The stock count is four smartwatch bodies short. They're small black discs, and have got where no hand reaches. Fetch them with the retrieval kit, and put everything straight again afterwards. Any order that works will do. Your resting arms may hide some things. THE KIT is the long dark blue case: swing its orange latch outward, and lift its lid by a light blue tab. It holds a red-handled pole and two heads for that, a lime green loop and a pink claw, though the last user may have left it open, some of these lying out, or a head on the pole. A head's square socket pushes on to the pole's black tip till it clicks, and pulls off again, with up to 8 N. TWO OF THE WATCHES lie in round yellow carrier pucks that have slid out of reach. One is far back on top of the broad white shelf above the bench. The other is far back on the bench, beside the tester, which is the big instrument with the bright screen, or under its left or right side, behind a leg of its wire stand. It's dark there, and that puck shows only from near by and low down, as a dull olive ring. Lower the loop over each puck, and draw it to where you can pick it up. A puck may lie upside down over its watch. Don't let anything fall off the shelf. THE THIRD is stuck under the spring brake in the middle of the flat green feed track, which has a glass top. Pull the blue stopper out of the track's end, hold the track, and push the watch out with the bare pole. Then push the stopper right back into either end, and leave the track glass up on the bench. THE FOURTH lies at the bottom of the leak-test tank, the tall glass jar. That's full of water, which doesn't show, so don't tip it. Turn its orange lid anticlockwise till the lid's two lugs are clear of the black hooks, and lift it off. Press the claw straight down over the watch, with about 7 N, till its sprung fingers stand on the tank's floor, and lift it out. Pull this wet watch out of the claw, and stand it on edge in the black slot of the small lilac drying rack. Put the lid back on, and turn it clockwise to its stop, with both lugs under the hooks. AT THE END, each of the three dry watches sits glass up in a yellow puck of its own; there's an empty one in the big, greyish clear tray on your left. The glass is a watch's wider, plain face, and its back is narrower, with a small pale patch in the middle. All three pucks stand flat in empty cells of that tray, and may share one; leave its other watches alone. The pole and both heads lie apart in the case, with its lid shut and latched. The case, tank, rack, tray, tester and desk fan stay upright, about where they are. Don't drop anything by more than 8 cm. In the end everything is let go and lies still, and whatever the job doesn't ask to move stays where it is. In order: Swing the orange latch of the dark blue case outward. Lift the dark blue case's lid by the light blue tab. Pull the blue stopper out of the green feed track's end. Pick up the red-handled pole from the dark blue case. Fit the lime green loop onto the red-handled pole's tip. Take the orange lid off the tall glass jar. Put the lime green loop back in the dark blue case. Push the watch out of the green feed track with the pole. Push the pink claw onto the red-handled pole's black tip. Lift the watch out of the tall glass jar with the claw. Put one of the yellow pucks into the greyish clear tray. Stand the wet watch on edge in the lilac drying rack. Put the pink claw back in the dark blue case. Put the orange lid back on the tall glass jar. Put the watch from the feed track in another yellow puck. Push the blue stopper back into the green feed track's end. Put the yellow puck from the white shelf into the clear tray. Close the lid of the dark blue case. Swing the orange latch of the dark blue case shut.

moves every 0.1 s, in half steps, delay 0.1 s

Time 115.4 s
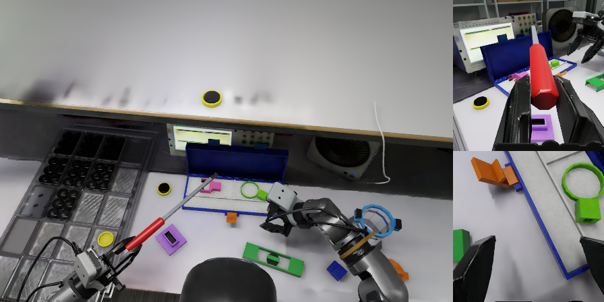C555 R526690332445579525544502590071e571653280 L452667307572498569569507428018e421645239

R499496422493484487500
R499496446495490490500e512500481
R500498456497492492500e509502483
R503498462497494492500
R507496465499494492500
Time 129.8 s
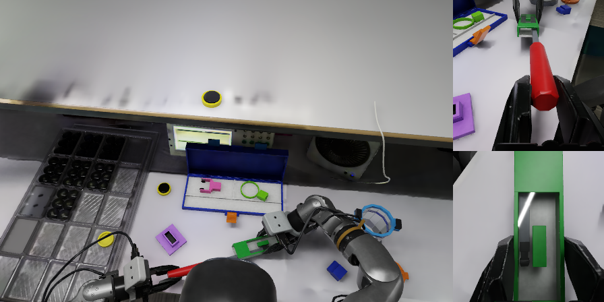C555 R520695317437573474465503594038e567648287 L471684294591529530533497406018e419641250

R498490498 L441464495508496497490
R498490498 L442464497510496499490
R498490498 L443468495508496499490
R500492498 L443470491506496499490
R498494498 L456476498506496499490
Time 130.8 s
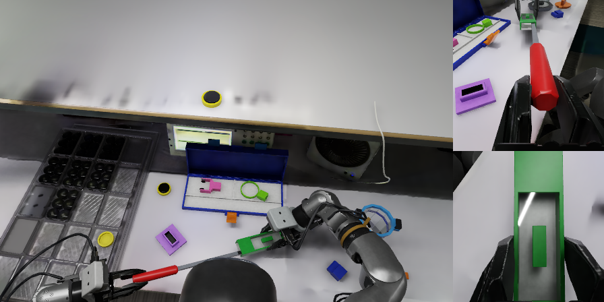C555 R523691319437573475465501594038e568646286 L456675290591527531533499405018e420637243

R512504499 L490492503
R512504501 L488492503
R512504501 L486492503
R510504499 L486492503500494498490
R510506499e496494504 L486492503500494500490
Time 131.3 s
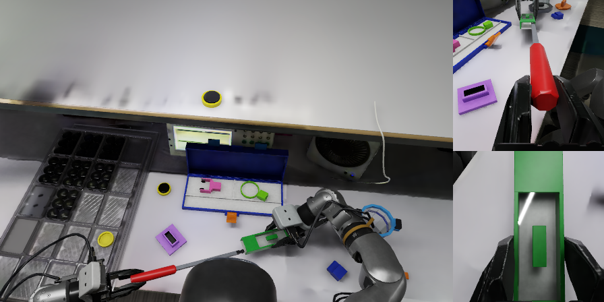C555 R526691320437574475465502594038e568646287 L456674290592527530531499405018e421637242

R506504499e496492504 L486494503502494500490
R504506496 L488496505502492500490
R502506496 L488498505502492500490
R500506498 L488498505502492500490
R500504498 L490498505
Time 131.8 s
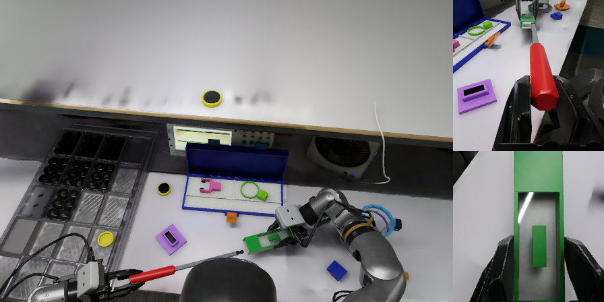C555 R527691320437573474464502593038e567646287 L455674289592527530531499405018e421637241

R500504498 L492498505
R500504496 L494498503
hold
hold
hold
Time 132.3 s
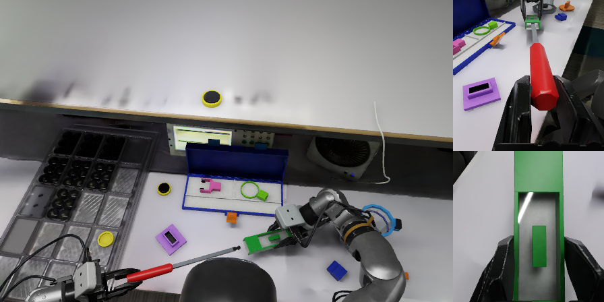C555 R527692319437573474464503593038e567646287 L454673290591527533534499406018e421636241

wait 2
R504500502 L500488500
R510500505 L500476500
R515500507 L502468500
R515498507 L502466502502498498490
R487492487499522494490 L491474517507482491490
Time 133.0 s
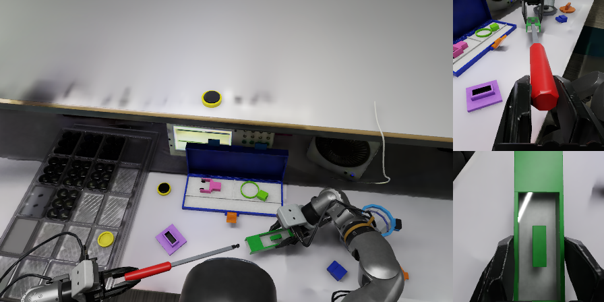C555 R529692320437573474465503593038e568645286 L454669290590527533535499406018e422635239

R457486468497542486490 L483482530513466485490
R443500441496548474490 L472490543516452478490
R439520429497548468490 L470496543518446476490
R466538439501542466490 L468498545518444476490
R481552445503534468490 L468500543516442474490
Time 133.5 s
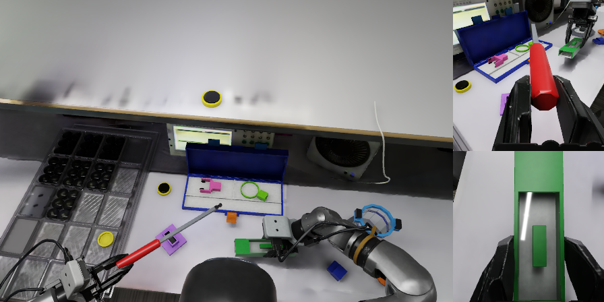C555 R520692311444583495499505600038e573637280 L448666299575508566566504425018e423639234

R495554468504520478490 L470502541516444476490
R498550482501508490490 L473504541516446476490
R504534496 L488504525509468485490
R504516502 L501506508501490494490e507522491
R504504504504498498517 L510504499e505508493
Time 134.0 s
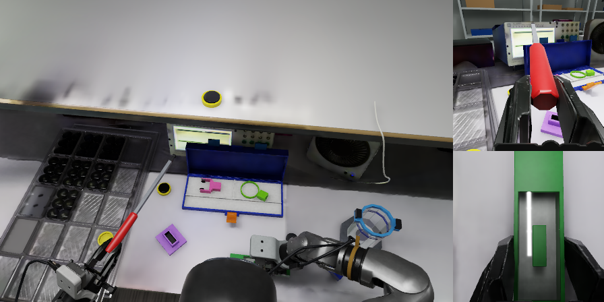C555 R519701307451587501509504600038e573639280 L441666307547492588588498452018e425648231

R502502500502498498517 L510502499
R502502500502498498514 L514498501500506502490
R502502500 L512498499
L508498499
L504500500
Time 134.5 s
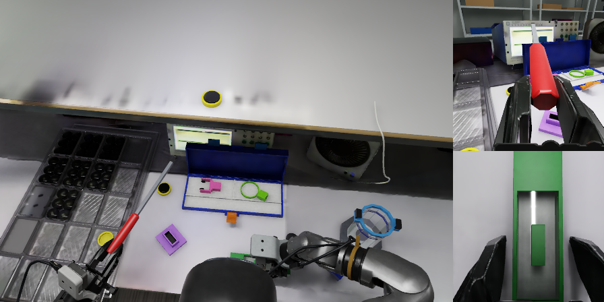C555 R519701307452588501508503600053e573639280 L442666306548492587587498451018e426649230

hold
hold
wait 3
R500480500
R500460500
R498444502
